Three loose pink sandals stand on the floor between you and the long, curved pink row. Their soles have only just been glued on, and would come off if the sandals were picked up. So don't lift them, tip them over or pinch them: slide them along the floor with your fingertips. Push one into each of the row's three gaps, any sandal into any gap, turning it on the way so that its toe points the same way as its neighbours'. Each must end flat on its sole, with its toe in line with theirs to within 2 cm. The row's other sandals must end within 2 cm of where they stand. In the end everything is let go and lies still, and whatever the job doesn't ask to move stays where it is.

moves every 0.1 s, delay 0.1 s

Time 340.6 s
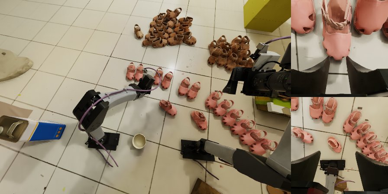C570 R596605294507589546599498489087 L495675333516576563597501475039

hold
L500498505
L500496509
L499496516500503500500
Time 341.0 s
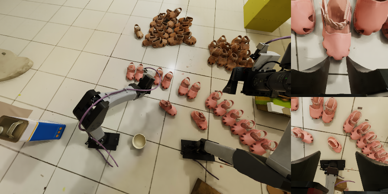C570 R596605294507589546599498489087 L496674334516575564597500475039

L498499519499506500500
L499501519499507501500
L502501517499507501500
L505500513499507501500
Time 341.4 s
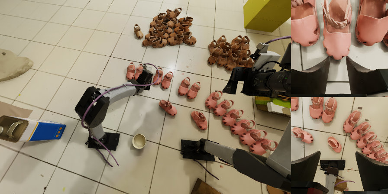C570 R596605294507589546599498489087 L495674342519576563596500471039

L504499508499505500500
L503501505499504500500
L503502504
L504503505
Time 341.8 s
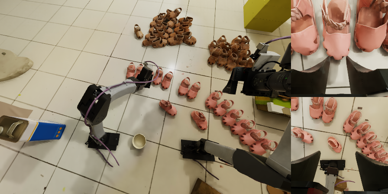C570 R596605294507589546599498489087 L497674345522575562594499467039

L504503505
L503503505
L502504504
L501504501
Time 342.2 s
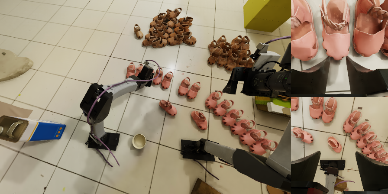C570 R596605294507589546599498489087 L498674348523575562594499467039

L500503499
L499503498
L499502498
L499502497
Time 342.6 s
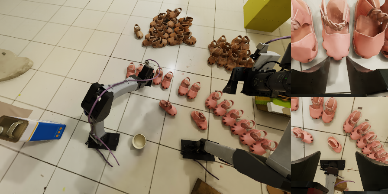C570 R596605294507589546599498489087 L498674348523575562594499467039

L499502497
L499502498
L500502498
hold
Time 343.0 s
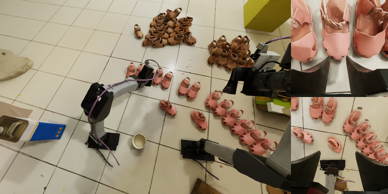C570 R596605294507589546599498489087 L498674348522576561594499466039

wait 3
L499498495
L497496490
L495487485
L493479480
L492457481
L496437486503499498500
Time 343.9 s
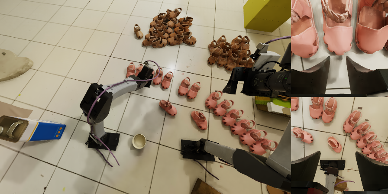C570 R596605294507589546599498489087 L495673344520579558594501466039

L507429481504501497500
L519425479507503495500
L526443471507505495508
L527463467506506495508
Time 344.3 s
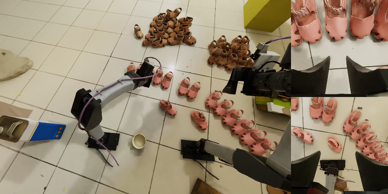C570 R596605294507589546599498489087 L498657336522579557592501462042

L524479463504506497505
L513488471502503498500
L509492468502503499506
L509495464501503500506
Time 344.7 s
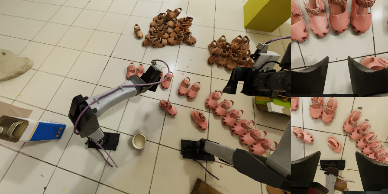C570 R596605294507589546599498489087 L507653327529578556589500454049

L513496458501504500500
L510495467501503499500
L507495467501503499506
L508495465501503500506
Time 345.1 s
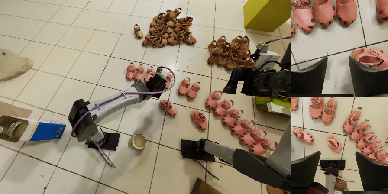C570 R596605294507589546599498489087 L513654316532578553585500448054

L512495459501504500500
L508495467502503499500
L507495468502503499506
L508495467502503499506
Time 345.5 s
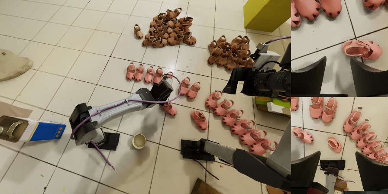C570 R596605294507589546599498489087 L518655305535579550581500442060

L511494463501504499500
L507495469501503499500
L505495475501502499506
L504494479502501499506
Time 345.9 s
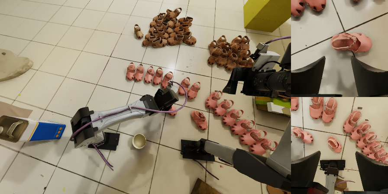C570 R596605294507589546599498489087 L524655295539579547577500436065

L504495479502501499500
L503495481
L502495485501500499500
L501495488
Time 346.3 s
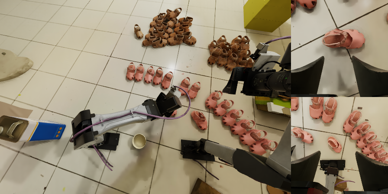C570 R596605294507589546599498489087 L526655289540579546575500434068

L501494490502500499500
L502494491
L503494491
L503494491502500498500
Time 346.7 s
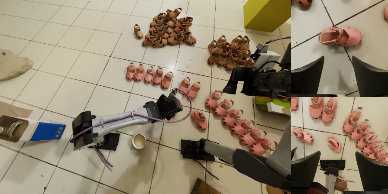C570 R596605294507589546599498489087 L527655287541579545574500433068

L502494493
L501494496
L500495498
L500495498
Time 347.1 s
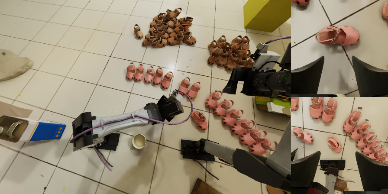C570 R596605294507589546599498489087 L528655285541579545573500432068

L500495498
L500495498
L500495498
L499495499
L498496500
L498496500
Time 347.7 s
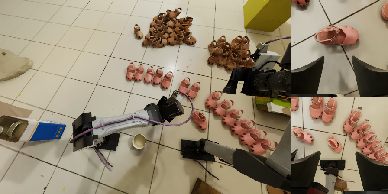C570 R596605294507589546599498489087 L528655285541579546574501433068

L498497500
L498499499
L498501499
L498503499
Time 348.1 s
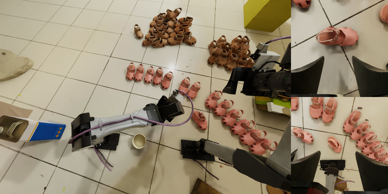C570 R596605294507589546599498489087 L528653285542578547574500433068

L498502499
hold
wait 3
L500515500
L501531500
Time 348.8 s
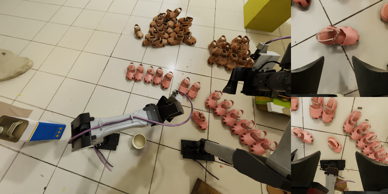C570 R596605294507589546599498489087 L528654285543577547574500433068

L499534499
L498541499499500504500
L500548500499500504500
L499546500498500505500
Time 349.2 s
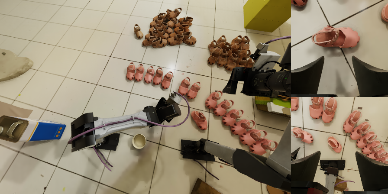C570 R596605294507589546599498489087 L529661285546575548574497433068

L496545500498500507500
L499538501498500505500
L504529507498500504500
L506523511498500505500
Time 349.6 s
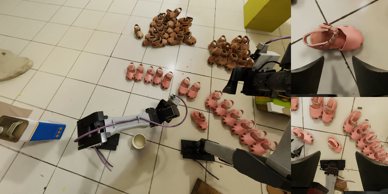C570 R596605294507589546599498489087 L530670285544576547574499433068

L509517516499503504500
L515509522499506502500
L513505525500514501500
L511505524500521500500
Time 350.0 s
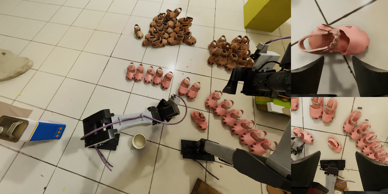C570 R596605294507589546599498489087 L531673289544578545572500430068

L507506520499526502500
L505508516499528503500
L506508514499530503500
L509506514499531501500
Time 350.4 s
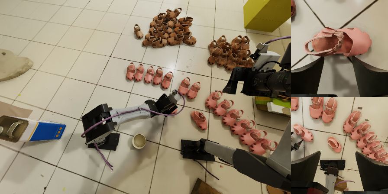C570 R596605294507589546599498489087 L530673295552578534555500416068

L513505515499531500500
L514504516499531500500
L515504514499531500500
L516505514500531499500
